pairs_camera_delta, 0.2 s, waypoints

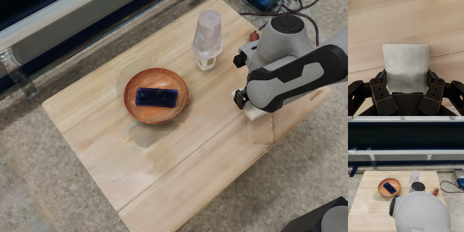R 237 -47 945, -2 46 89, 89 -40 23, 63. Camera 890, -2 -46 -89

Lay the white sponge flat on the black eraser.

position x=+9 y=+4 z=-8 rotation rx=-0.2 ry=+1.2 rz=-0.7 grip=+1
